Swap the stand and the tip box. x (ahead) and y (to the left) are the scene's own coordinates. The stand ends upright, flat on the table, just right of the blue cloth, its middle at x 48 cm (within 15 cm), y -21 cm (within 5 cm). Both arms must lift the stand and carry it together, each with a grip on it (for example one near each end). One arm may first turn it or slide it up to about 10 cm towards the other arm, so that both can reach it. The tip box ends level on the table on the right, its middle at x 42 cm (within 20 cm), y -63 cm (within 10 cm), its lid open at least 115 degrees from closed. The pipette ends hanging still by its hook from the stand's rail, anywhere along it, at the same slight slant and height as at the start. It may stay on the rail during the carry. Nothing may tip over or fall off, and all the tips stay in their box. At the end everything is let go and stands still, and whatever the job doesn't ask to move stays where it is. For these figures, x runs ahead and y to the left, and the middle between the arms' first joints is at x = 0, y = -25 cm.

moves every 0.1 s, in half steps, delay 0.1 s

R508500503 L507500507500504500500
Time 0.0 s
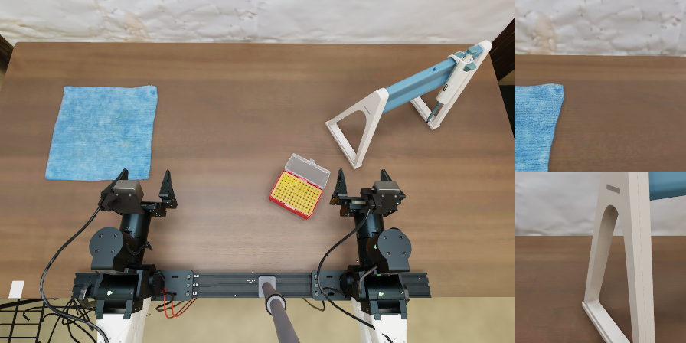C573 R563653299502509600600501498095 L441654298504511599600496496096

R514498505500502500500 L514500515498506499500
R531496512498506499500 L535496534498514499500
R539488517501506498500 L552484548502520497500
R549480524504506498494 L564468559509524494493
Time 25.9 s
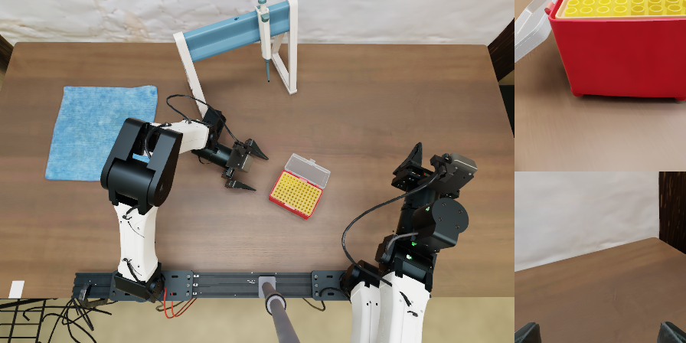C573 R595638306540510591591506459057 L507692308587537468463507407095

R505538496484502491500 L495496489481496506500
R505538496484502491500 L495496489481496506500
R505538496484500491500 L495496489481496506500
R506536495484502491500 L496498492484496506500
R505536496484502491500 L496498495487496505500
R505536496484500491500 L496498495488496504500
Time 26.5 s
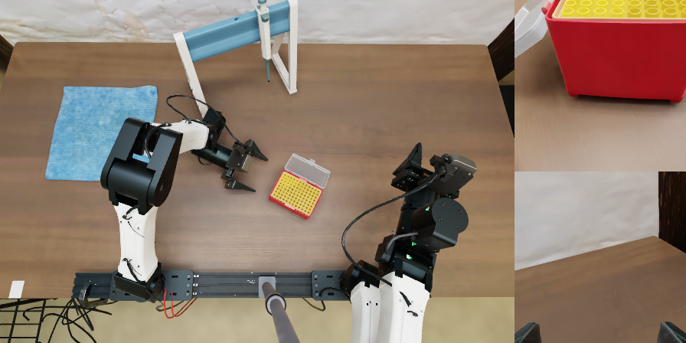C573 R595638306541510591591506459057 L507692307587537467463505407095

R505536496484502491500 L496496495488496504500
R505536496484500491500 L496496495488496504500
R505536496484500491500 L496496495488496504500
R505536496484502491500 L496496495488496504500
R505536496484500491500 L496496495489496502500
R505536496484500491500 L496496495489496502500
R505536496484500491500 L496496495489496502500
R505536496484500491500 L497496493489498502500
R505536496484500491500 L497496493489498502500
R505536496484502491500 L503498495491500503500
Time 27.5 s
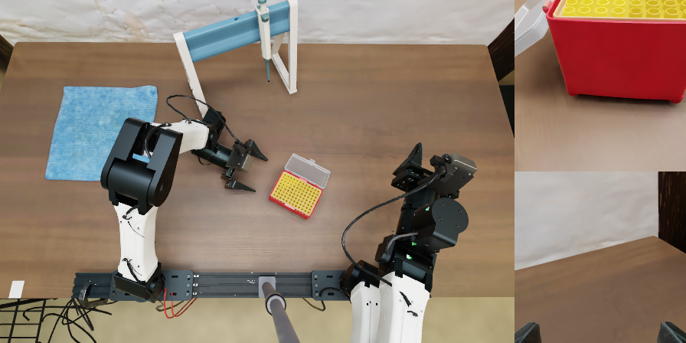C573 R595638306541510591591506459057 L507692307587537467464503407095

R505536496484502491500 L508500496491502503500
R502536497484500491500 L517504493492506501500
R505536496484500491500 L524508487492510501500
R505536496484500491500 L529510476492514501500
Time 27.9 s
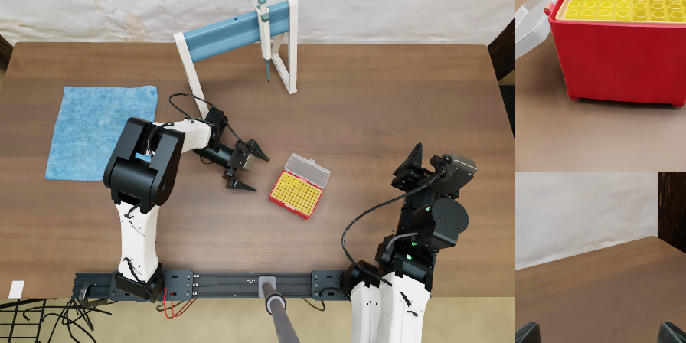C573 R596638305541510591591506459057 L509693307586537465461502408095

R502536497484500491500 L532510471493516503500
R502536497484500491500 L531506470493514503500
R502536497484500491500 L528504473494510501500
R505536496484500491500 L526504477496506502500
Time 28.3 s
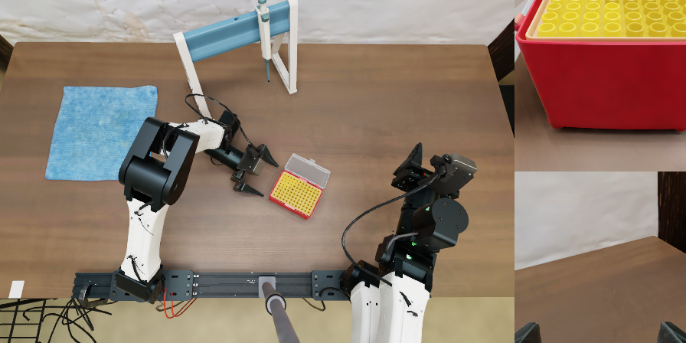C573 R596638305541510591591506459057 L514694303583536458454501411095

R505536496484500491500 L524502483
R502536497484500491500 L524502483
R502536497484500491500 L523502482493498503500
R502536497484500491500 L521498483494496501500
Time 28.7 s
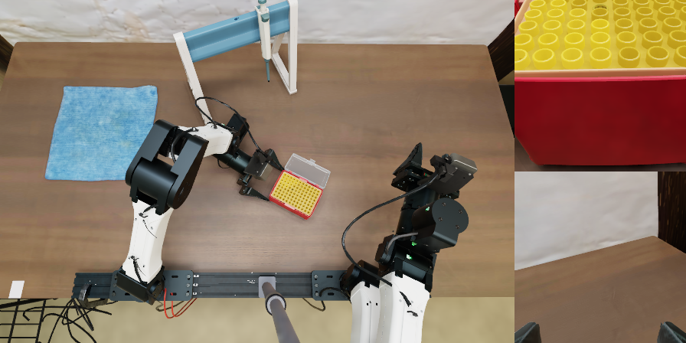C573 R596638305541510591591506459057 L519695300582536455452500412095

R505536496484500491500 L520496485
R505536496484500491500 L516496484
R502536497484500491500 L512498486
R502536497484500491500 L506498492
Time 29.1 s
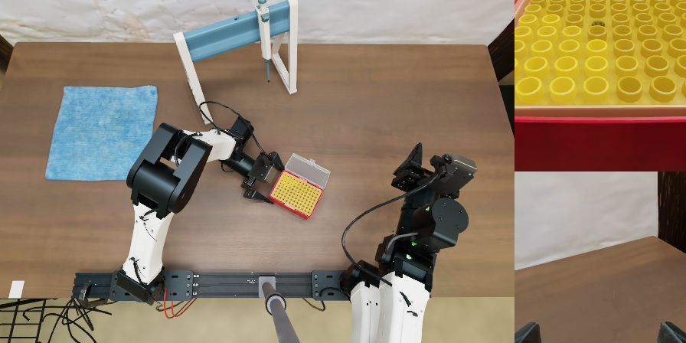C573 R596638305541510591591506459057 L521695298582535456452500412095

R502536497484500491500 L502498494
R505536496484500491500 L500498493
R505536496484500491500 L499498492
R502536497484500491500 L499498492498500503460
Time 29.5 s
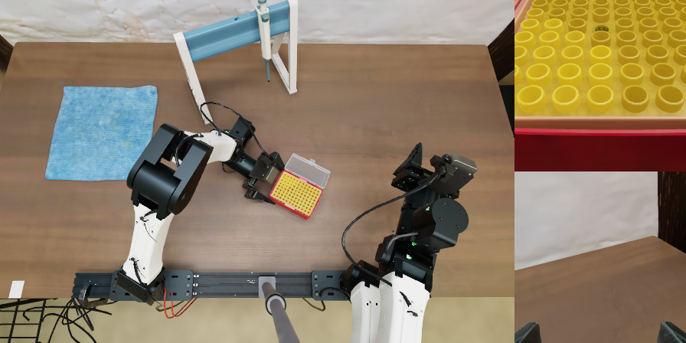C573 R596638305541510591591506459057 L522695298583535456453500412095

R502536497484500491500 L497498493498500503460
R502536497484500491500 L497498493497500505460
R505536496484500491500 L497498493497500505460
R505536496484500491500 L497498493497500505460
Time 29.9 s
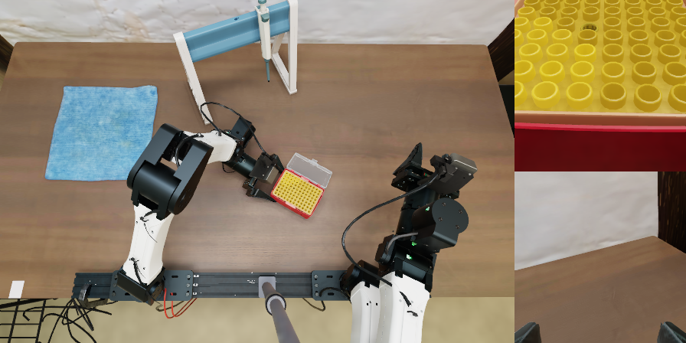C573 R596638305541510591591506459057 L522695298583535456453500412081

R502536497484500491500 L497490493
R502536497484500491500 L497482493
R502536497484500491500 L497460493
R505536496484500491500 L497440493
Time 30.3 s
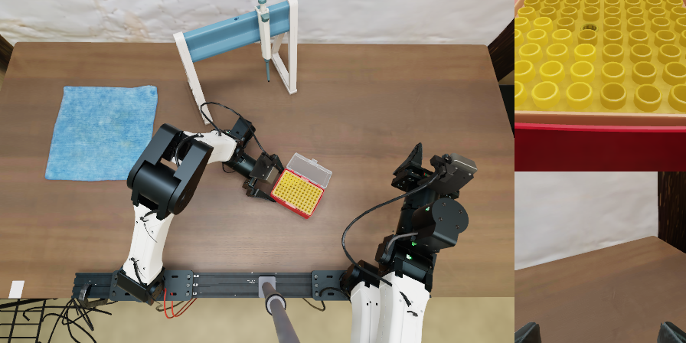C573 R596638305541510591591506459057 L522695298582535456453500412081

R505536496484500491500 L499420494
R502536497484500491500 L501404498
R502536497484500491500 L504406501500498493490
R502536497484500491500 L506416502501498491490
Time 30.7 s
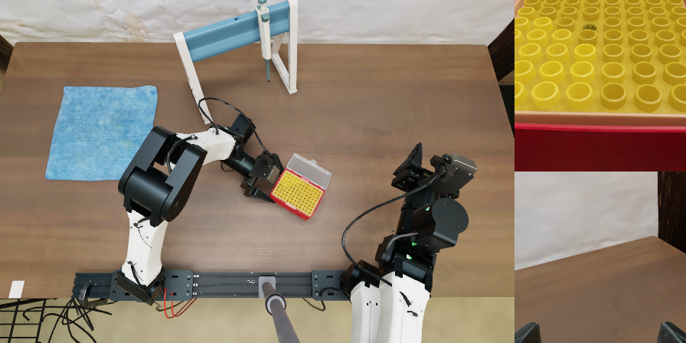C573 R596638305541510591591506459057 L521689296580540455453496412081

R505536496484500491500 L507436505501498491490
R505536496484500491500 L506452502499500492490
R502536497484500491500 L506458502499500492490
R502536497484500491500 L507458505500500490490
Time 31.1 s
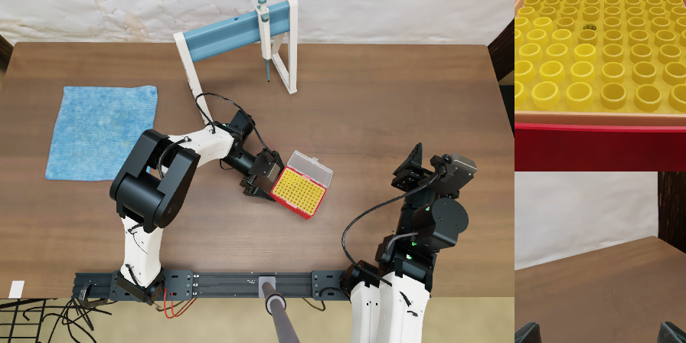C573 R596638305541510591591506459057 L520685296580540455453496412081

R502536497484500491500 L510458507502500490490
R505536496484500491500 L510458510502500490490
R505536496484500491500 L510458510504500488490
R502536497484500491500 L510458510504500488490
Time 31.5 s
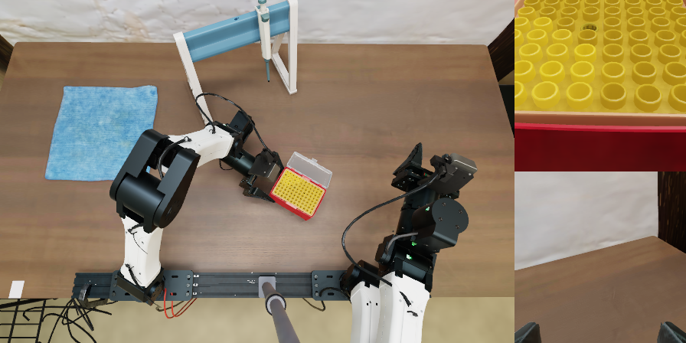C573 R596638305541510591591506459057 L520685296580540455453495412081

R502536497484500491500 L510460507504500488490
R502536497484500491500 L510460507504500488490
R505536496484500491500 L510460507504500488490
R505536496484500491500 L510460507504500488490
R502536497484500491500 L510460507504500488490
R502536497484500491500 L510460507504500488490
R502536497484500491500 L510464507502500490490
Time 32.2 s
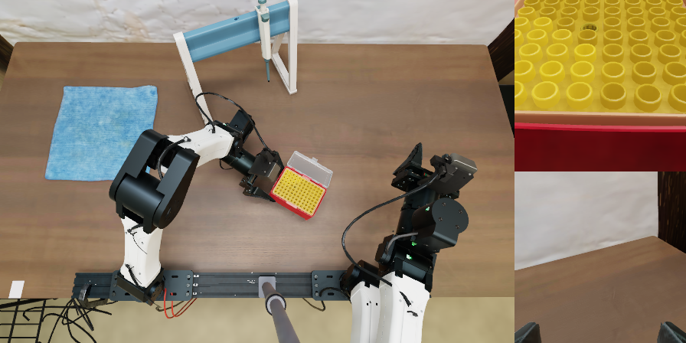C573 R596638305541510591591506459057 L520684296580540455453496412081

R505536496484500491500 L507472505500500490490
R505536496484500491500 L504486501497500493490
R502536497484500491500 L501494496495500497490
R502536497484500491500 L501496496495500497490
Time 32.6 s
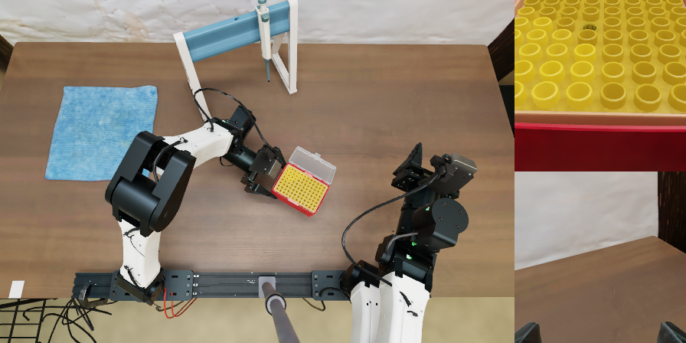C573 R596638305541510591591506459057 L521681297581539456453499412081

R502536497484500491500 L501496496495500497490
R505536496484500491500 L501496496495500497490
R505536496484500491500 L501496496495500497490
R502536497484500491500 L501496496495500497490
R502536497484500491500 L502496497495500497490
R502536497484500491500 L501496496495500497490
R505536496484500491500 L501496498
R505536496484500491500
R502536497484500491500
R502536497484500491500
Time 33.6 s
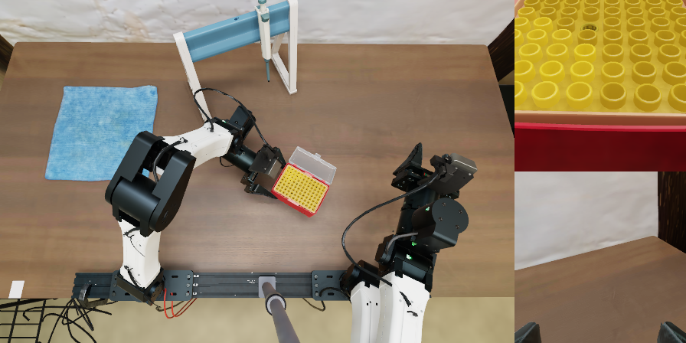C573 R596638305541510591591506459057 L521680297581538456453499412081

R502536497484500491500
R505536496484500491500
R505536496484500491500
R502536497484500491500
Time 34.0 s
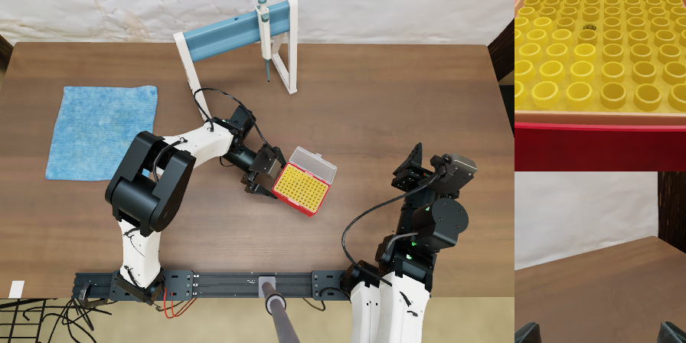C573 R596638305541510591591506459057 L522680297582537456453499412081

R502536497484500491500
R502536497484500491500 L498504499
R505536496484500491500 L498504499
R505536496484500491500 L508504503500498500490
R502536497484500491500 L515504506
R502536497484500491500 L539504517500492500490
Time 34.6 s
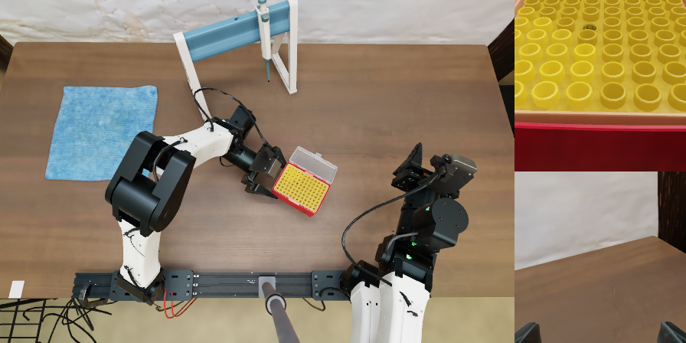C573 R596638305541510591591506459057 L522679297582537456453498412081

R502536497484500491500 L559502527500488500490
R505536496484500491500 L577502537500484500490
R505536496484500491500 L586504545502482501490
R502536497484500491500 L582508550502480501490
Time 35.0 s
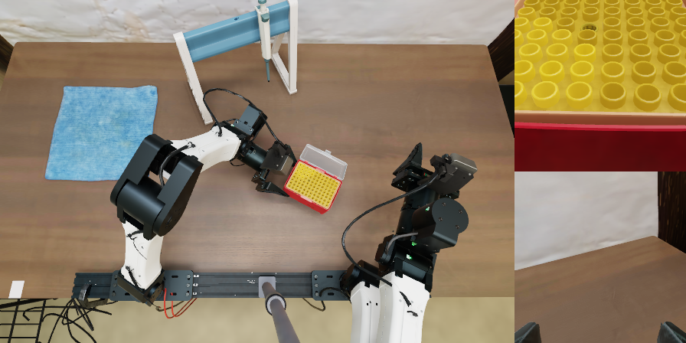C573 R596638305541510591591506459057 L532678299584535458456497410081

R502536497484500491500 L585512559503478502490
R502536497484500491500 L587520563505476506490
R505536496484500491500 L590520567507474507490
R505536496484500491500 L594518568508474506490
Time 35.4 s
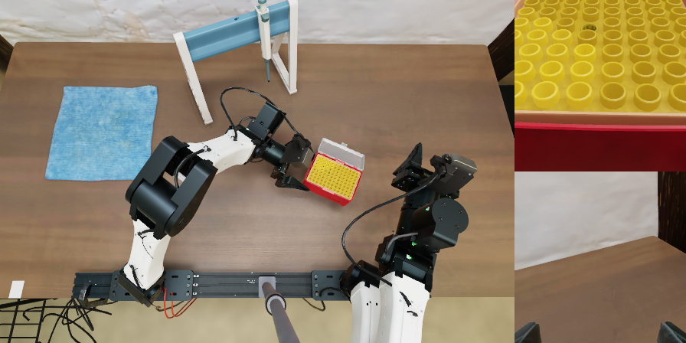C573 R596638305541510591591506459057 L543677303586534461460495408081

R502536497484500491500 L593516570509472504490
R502536497484500491500 L592516571509470504490
R502536497484500491500 L592518571510470502490
R505536496484500491500 L595518573510470502490
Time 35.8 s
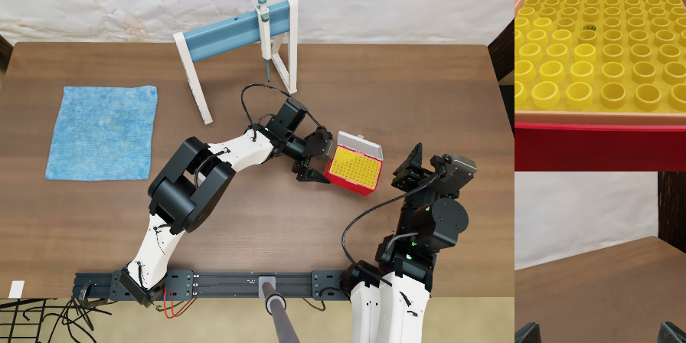C573 R596638305541510591591506459057 L556678308587535466466493406081

R505536496484500491500 L591518573512470501490
R502534497484500491500 L589526572512472501490
R502536497484500491500 L586532572512472501490
R502536497484500491500 L571532566514474500490
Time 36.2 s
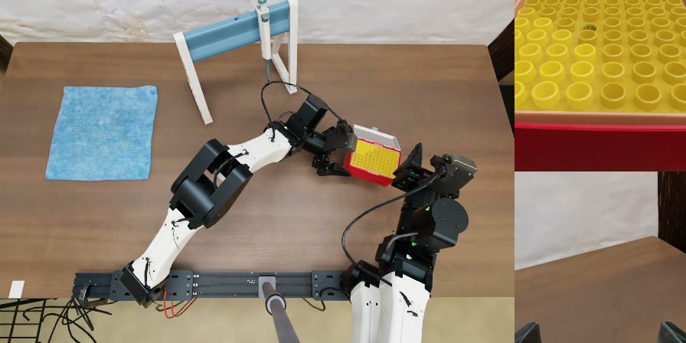C573 R596638305541510591591506459057 L569679314589536471472492404081

R505536496484500491500 L558546560512476501490
R505536496484500491500 L552556555510478502490
R502536497484500491500 L544564552512480501490
R502536497484500491500 L534570546512482501490
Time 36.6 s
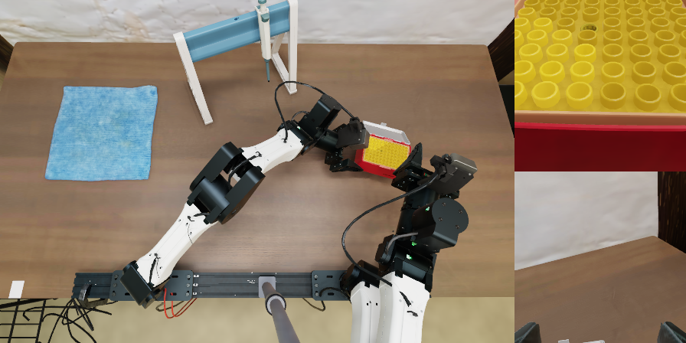C573 R596638305541510591591506459057 L578685319590536475476493403081

R502536497484500491500 L521562536510482502490
R505536496484500491500 L518546534513484499490
R505536496484500491500 L515528535514484498490
R502536497484500491500 L515518535515484496490
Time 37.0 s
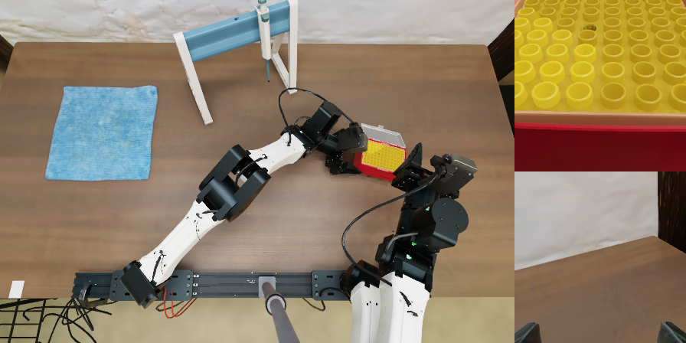C573 R596638305541510591591506459057 L580693320589538475477491403081

R502536497484500491500 L513518534515484496490
R502536497484500491500 L513518534515486496490
R505534496484500491500 L513516534517486497490
R505536496484500491500 L512516532517486497490
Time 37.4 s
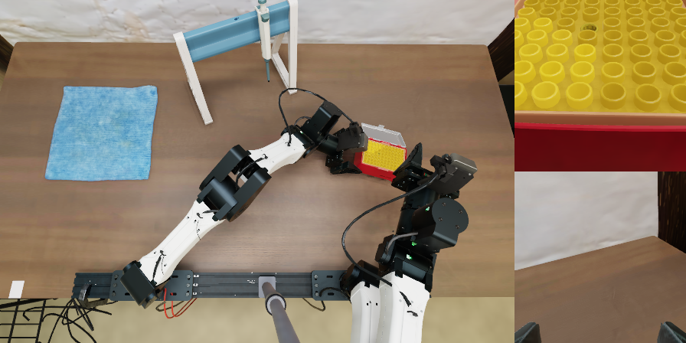C573 R596638305541510591591506459057 L580693320589537475477491403081

R502536497484500491500 L510520531514486498516
R502536497484500491500 L510522531514484498516
R502536497484500491500 L507518532514486498514
R505536496484500491500 L500518532513486499500
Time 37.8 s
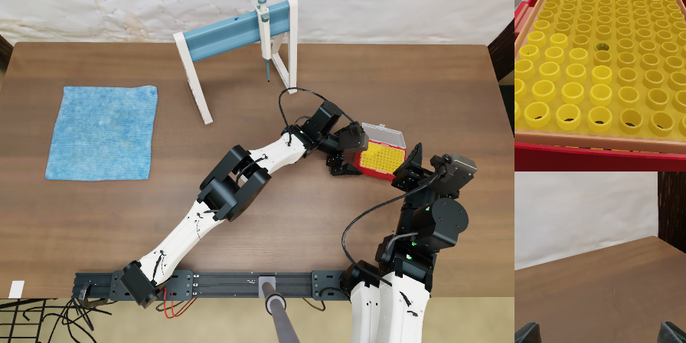C573 R596638305541510591591506459057 L581693321590536476477493403095

R505536496484500491500 L485518531512486501500
R502536497484500491500 L474514531512486501500
R502536497484500491500 L456504532510486502500
R502536497484500491500 L440484541512486501500
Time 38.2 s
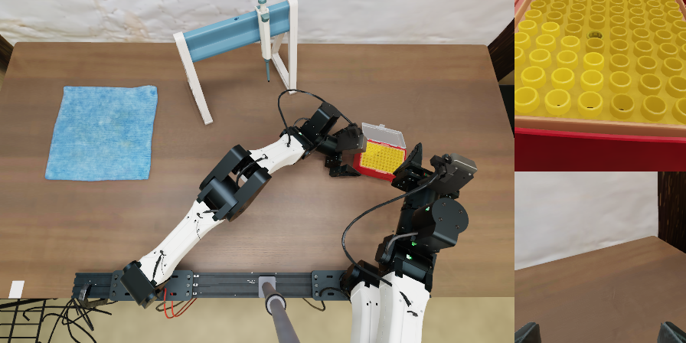C573 R596638305541510591591506459057 L579694319590536475476493403095

R504536498484500491500 L429472546512484501500
R505536496484500491500 L428460547514486500500
R505536496484500491500 L441452542516488499500
R502534497484500491500 L452452535517490497500
